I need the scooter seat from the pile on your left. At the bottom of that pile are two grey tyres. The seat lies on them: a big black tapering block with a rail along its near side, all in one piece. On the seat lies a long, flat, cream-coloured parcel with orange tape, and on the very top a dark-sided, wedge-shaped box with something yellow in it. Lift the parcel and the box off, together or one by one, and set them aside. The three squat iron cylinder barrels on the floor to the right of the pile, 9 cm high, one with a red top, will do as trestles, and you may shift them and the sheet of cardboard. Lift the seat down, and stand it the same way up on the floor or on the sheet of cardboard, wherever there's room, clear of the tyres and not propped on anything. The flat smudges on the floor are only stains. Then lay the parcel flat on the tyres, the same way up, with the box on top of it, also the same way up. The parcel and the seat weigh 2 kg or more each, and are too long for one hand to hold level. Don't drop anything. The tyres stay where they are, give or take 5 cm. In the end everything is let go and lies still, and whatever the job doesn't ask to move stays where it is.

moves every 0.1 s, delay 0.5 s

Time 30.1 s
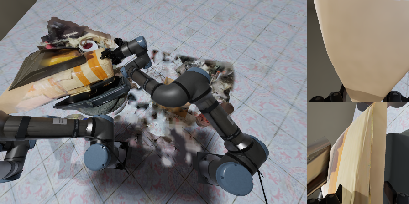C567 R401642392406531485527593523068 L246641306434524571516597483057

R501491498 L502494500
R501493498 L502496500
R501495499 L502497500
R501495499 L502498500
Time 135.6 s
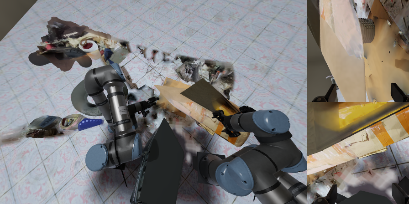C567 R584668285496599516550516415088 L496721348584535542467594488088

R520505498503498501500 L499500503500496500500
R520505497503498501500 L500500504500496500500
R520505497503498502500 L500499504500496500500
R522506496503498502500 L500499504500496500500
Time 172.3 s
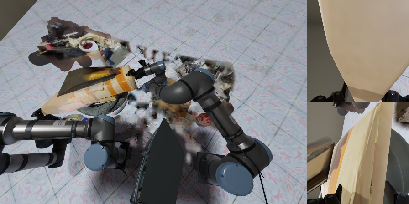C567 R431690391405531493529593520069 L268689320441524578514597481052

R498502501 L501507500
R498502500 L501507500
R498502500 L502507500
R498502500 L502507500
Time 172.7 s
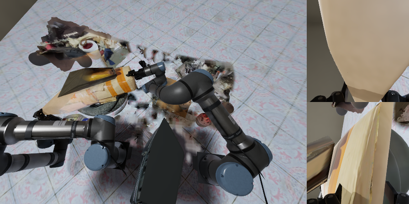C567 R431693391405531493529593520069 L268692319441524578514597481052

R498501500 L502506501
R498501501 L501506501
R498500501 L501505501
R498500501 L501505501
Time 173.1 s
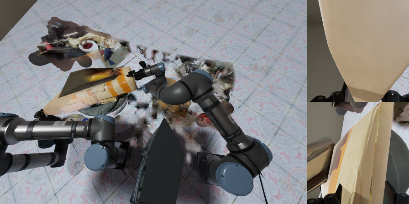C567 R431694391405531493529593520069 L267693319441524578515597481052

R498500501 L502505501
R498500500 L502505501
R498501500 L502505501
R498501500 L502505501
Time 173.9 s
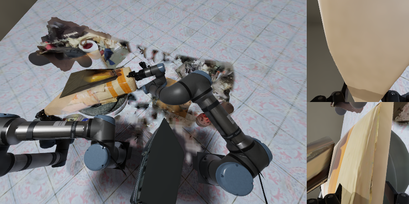C567 R431696391405531493529593521069 L267695319441523577514597481052

R499502501 L502505501
R498502501500500500519 L502504501500500500536
R498501501500500500519 L502504501500500500536
R498500501500500500520 L502503501500500500536
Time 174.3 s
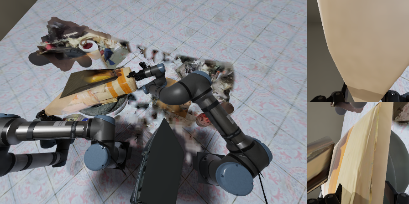C567 R431697391405531493529593521069 L267696319441523577514597481052

R499499501500500500520 L502503501500500500536
R499499501500500500514 L502502501500500500532
L501502500500500500517
L501502500
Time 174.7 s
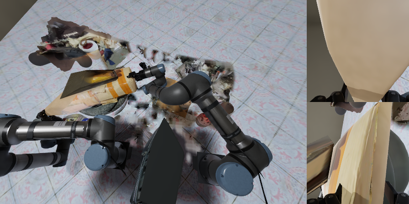C567 R431697391405531493529593521069 L267697319441523577514597481053

L501502500
hold
hold
hold
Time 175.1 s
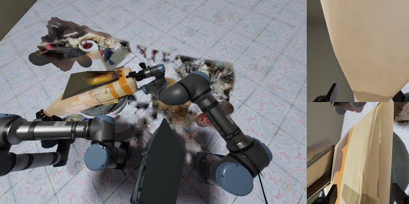C567 R430697391405531493529594521088 L268697320441523577514597481088

hold
hold
hold
hold
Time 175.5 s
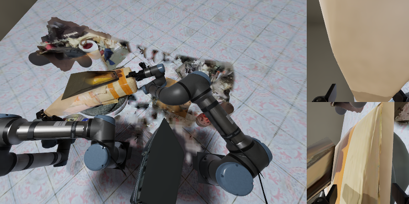C567 R430697391405531493529594521088 L268698320441523577514597481088

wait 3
R506498500 L503498495
R512496500 L506497490
R517494501 L510495486
R520491501 L512493483
R521491501 L513493482
R521491501 L513493482
R520492501 L512493482
R519492501 L511494483
R517493501 L510494485
R515494501 L509495487
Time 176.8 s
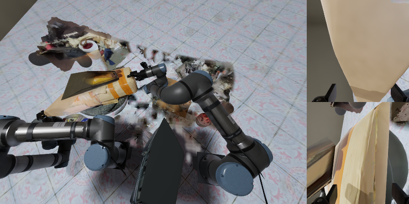C567 R434696392405531493529593521088 L271697316441524577515597481088

R513494501 L508495489
R512495501 L507495490
R511495500 L506495490
R510495500 L506496491
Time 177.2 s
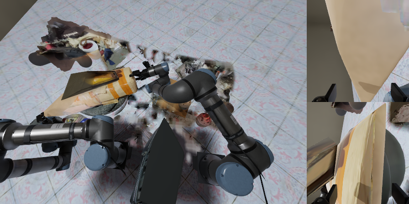C567 R439695392405531493529593521088 L273696313441524577515597481088

R510495500 L506496492
R509495500 L505497492
R508496500 L505497493
R507496500 L504497494
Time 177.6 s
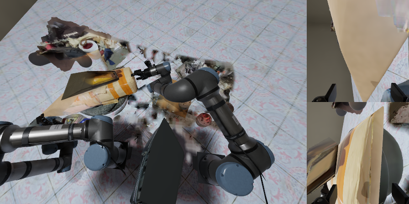C567 R442694392405531493529593521088 L276695310441524577514597481088

R506497501 L504497494
R505497501 L503497495
R505497501 L503497495
R504497500 L502497496
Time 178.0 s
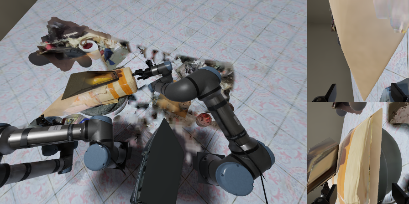C567 R445693392405531493529593521088 L277694308441524577514597481088

R504497500 L502497496
R504497500 L502497496
R504497500 L502498496
R504497500 L502498496
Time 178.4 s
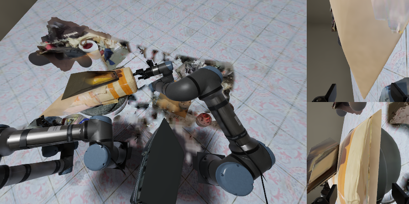C567 R446692392405531493529593521088 L278694307441524577514597481088

R504497500 L502498496
R504497500 L502498496
R504497500 L502498496
R504497500 L502498497
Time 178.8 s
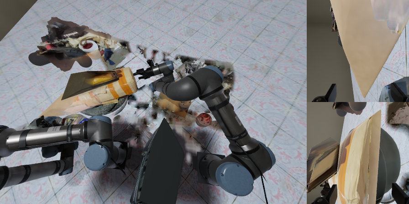C567 R447692392405531493529593521088 L279694306441523577514597481088

R503497500 L502498497
R502498500 L502498498
R501498500 L501498498
L501498499
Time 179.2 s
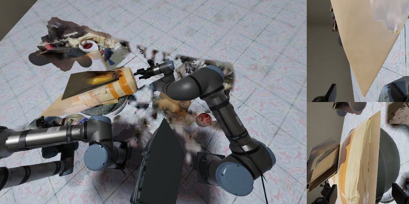C567 R448692393405531493529593521088 L279693305441523577514597481088

hold
hold
hold
hold
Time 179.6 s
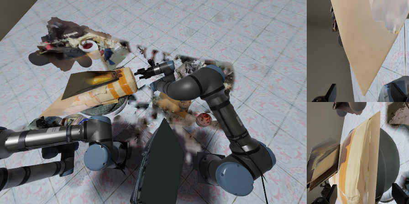C567 R449691393405531493529593521088 L280693304441523577514597481088

hold
hold
hold
hold
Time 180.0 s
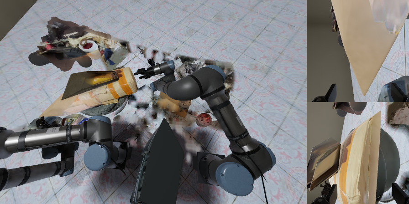C567 R449691393405531493529594521088 L280693304441523577514597481088

hold
hold
hold
hold
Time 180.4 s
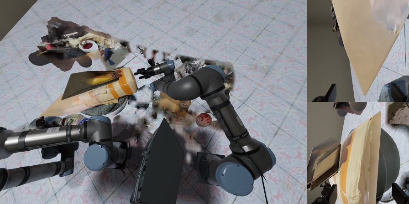C567 R449691393405531493529594521088 L280693304441523577514597481088

hold
hold
hold
hold
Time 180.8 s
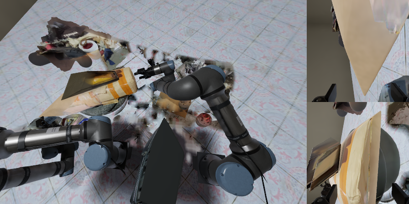C567 R449691393405531493529594521088 L280693304441523577514597481088

done
